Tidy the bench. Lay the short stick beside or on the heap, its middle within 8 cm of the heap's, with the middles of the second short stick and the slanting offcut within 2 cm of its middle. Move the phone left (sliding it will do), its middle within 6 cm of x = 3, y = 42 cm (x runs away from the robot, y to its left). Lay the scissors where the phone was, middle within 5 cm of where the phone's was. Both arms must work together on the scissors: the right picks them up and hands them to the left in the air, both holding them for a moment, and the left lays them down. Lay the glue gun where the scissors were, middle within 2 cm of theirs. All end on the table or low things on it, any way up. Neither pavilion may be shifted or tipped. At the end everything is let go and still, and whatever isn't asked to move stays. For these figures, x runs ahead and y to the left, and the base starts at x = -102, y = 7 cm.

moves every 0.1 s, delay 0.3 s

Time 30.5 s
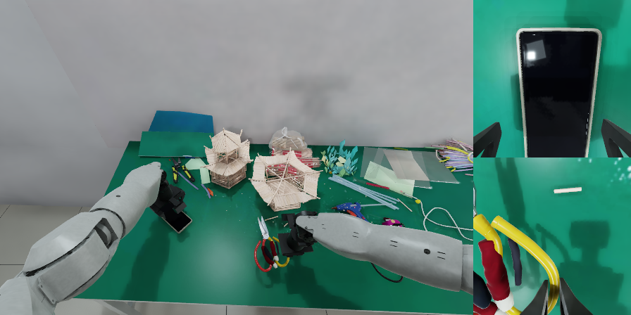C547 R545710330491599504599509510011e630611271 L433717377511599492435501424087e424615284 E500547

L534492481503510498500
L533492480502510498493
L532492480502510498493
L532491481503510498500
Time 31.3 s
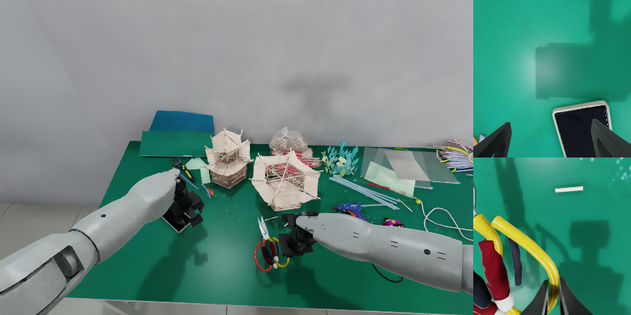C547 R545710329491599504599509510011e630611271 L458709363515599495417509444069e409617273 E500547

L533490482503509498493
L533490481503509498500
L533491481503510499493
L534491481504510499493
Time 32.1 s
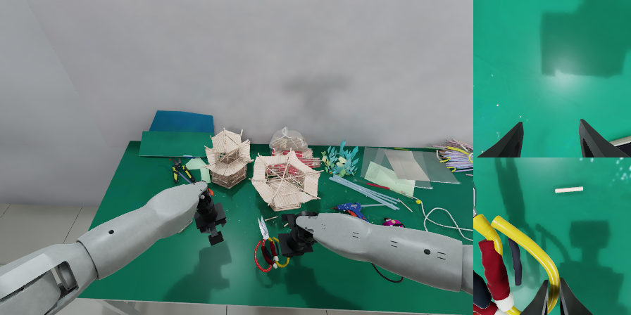C547 R545710330491599504599509510011e630611271 L483704349517599499406515469049e408618269 E500547

L538489480503510498493e508508498
L536490481504510499493e509508498
L536492479503511499500
L536490481503510498493
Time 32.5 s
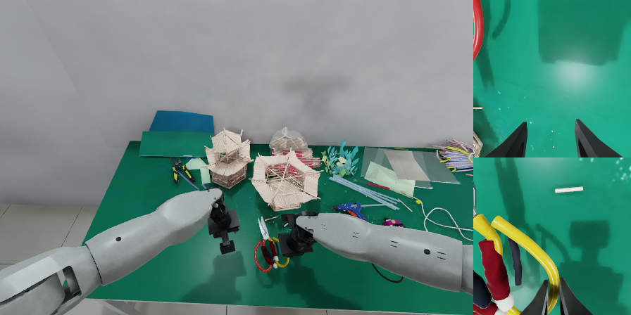C547 R545710330491599504599509510011e630611271 L495701342518598501403518482041e409620269 E500547

L531490484503508498493
L525490488503507499500
L520492491502506499500
L516494493502505499500
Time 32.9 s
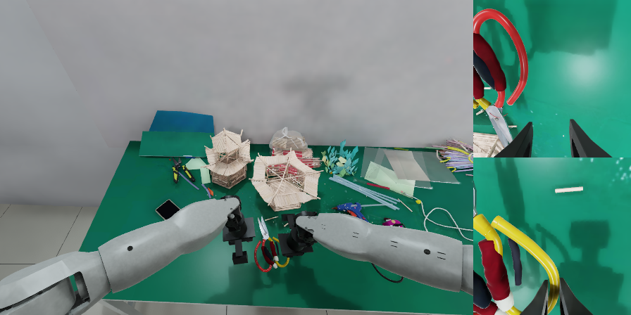C547 R545710330491599504599509510011e630611271 L508699335520598502402520496030e413622269 E500547

L511498495502503499500
L508502497
L506504497501501500500
L506504496
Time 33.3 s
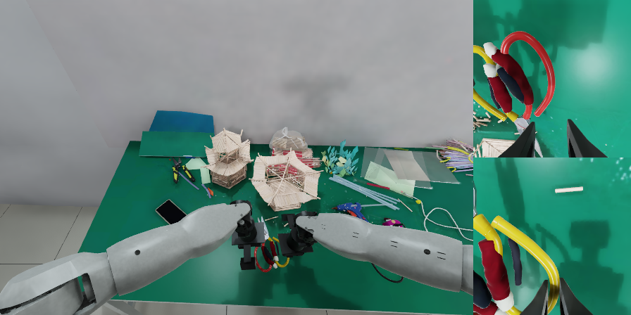C547 R545710330491599504599509510011e630611271 L515698331521598503402521503028e415623270 E500547

L506504496500502500500
L504505498
L503504499
L503500499
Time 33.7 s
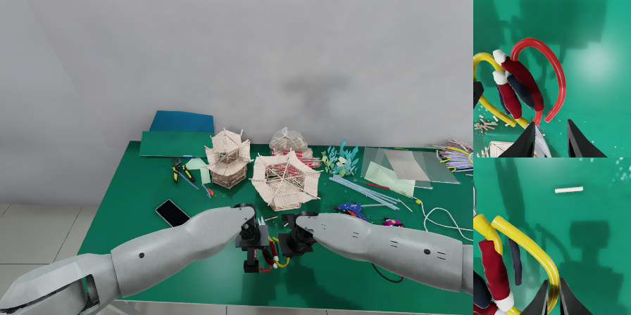C547 R545710330491599504599509510011e630611271 L518699330521598504402521506028e417624270 E500547

L502498499
L501498500
L501498500
L501498500
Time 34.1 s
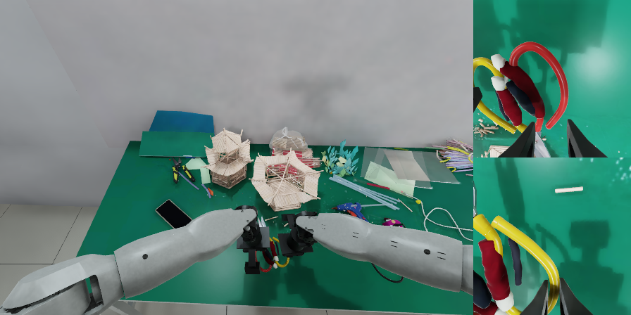C547 R545710330491599504599509510011e630611271 L518701330521598504402521506028e418625269 E500547

L501498500
L500498500
hold
L497505494500497500500
L493511490500493500500
L494511489500495500500
L495513491499498500500
L498511497
L499509500500498500500
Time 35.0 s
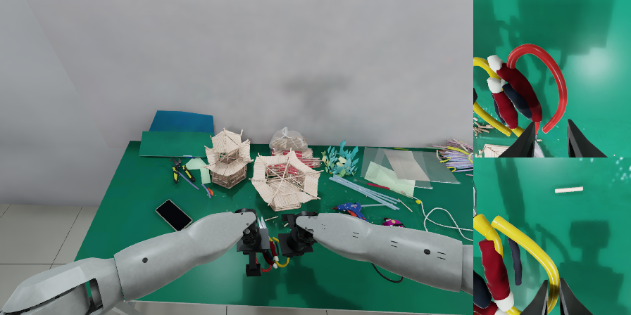C547 R545710330491599504599509510011e630611271 L518703328521598505402521501028e417626268 E500547

L498505501
L500505500
L501506500
L500507501
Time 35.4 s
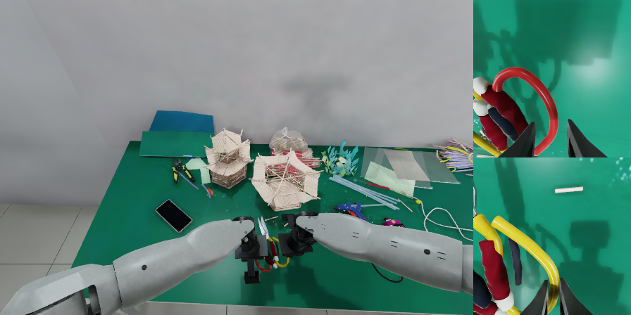C547 R545710330491599504599509510011e630611271 L516708326521598505402521500028e417627266 E500547

L500506501
L500506500
L500504500500500499472
L500502499500500500472
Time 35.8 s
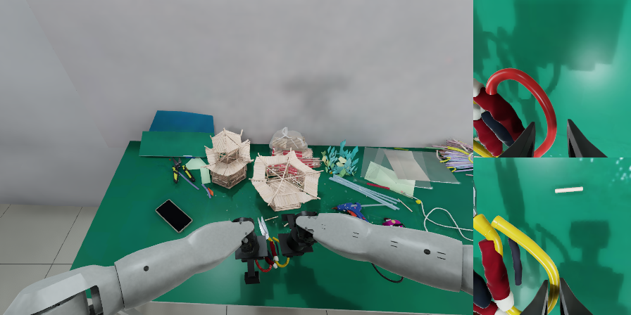C547 R545710330491599504599509510011e630611271 L517710326521598505402521499028e418628265 E500547

L499500500500500500486
L500499500500500500490
L500499500500500500490
L499499500500500500490
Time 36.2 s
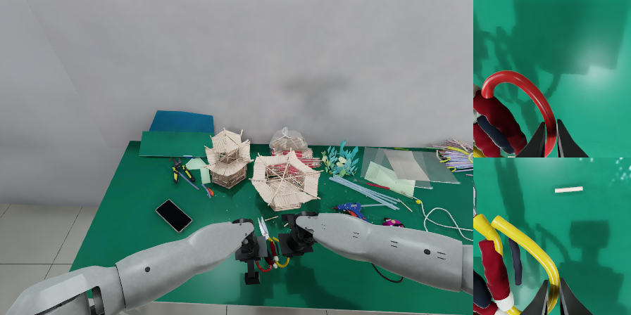C547 R545710329491600504599509510011e630611271 L517711326522597505402522499010e418629265 E500547

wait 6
R500499500500500500518
R500498500500500500518
R500498500500500500516
hold
R501491499 L500498502
R502482499 L500498502
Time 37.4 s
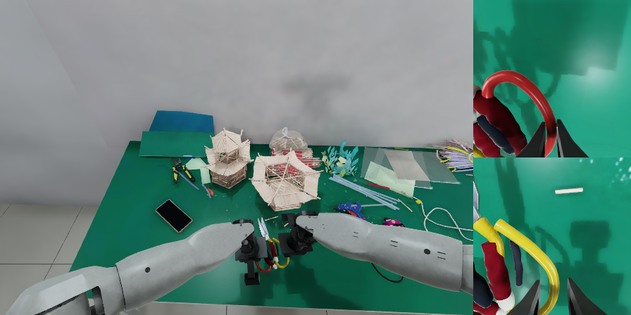C547 R545710330491599504599509510026e631611271 L517712326521598505402522499010e418629265 E500547

R503476501 L501498502
R503474503 L501498501
R505483503504499500500e510487501 L486498505
R507492502508499500500e512489497 L471499509
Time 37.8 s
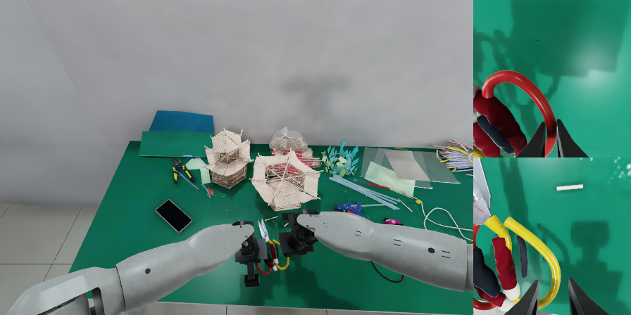C547 R545706329490599504599509510027e632609271 L517712325521598505402522499010e418629265 E500547

R507498501506499499500 L472499509
R507498501505500500500 L467499512
R505499499505499500500 L467498513
R505499498506499500500 L466497513500499500490
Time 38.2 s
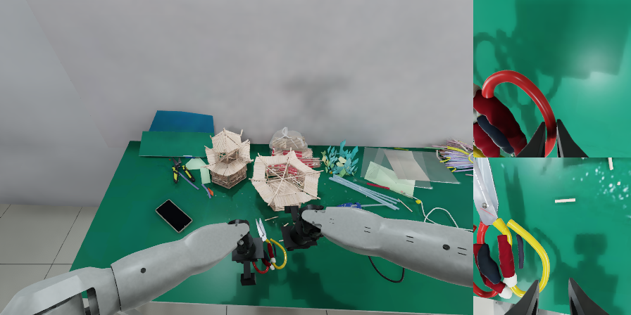C547 R547699333490599511599509511027e635605271 L512713326522597504403522499010e415628264 E500547

R504500497503499500500 L474498511
R503507502506500500507 L472499513501497501490
R500512507510499500507 L471499514500497500490
R499517507511499500505 L466499517500496500490
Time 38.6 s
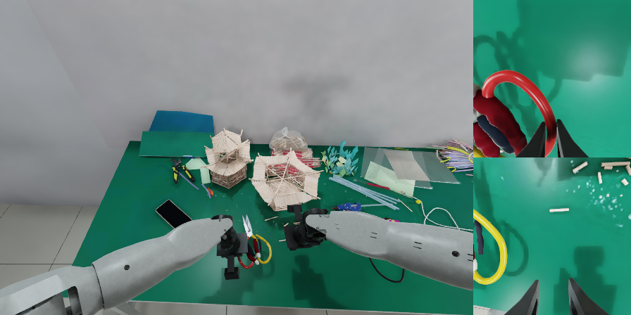C547 R548698334490598519599508512027e638605269 L500713331522598505402522498010e409624263 E500547

R501514501506499500500 L475498514500497501490
R499513503507499500507 L473499517500495502490
R499513508510499500507 L473500519500493501490
R499516511512499500505e494515489 L471500522500491500490
